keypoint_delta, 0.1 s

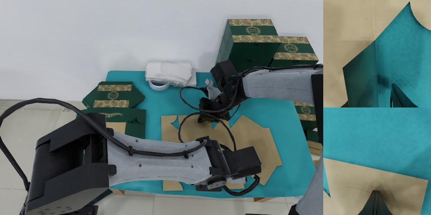R 123 607 346, -42 90 6, 90 42 5, 0. L 117 598 169, 13 95 30, -1 30 -95, 27. Camera 623, -2 83 55, 100 3 0

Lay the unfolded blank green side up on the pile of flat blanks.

R499507501502501496502500496 L502503502504498500502502492
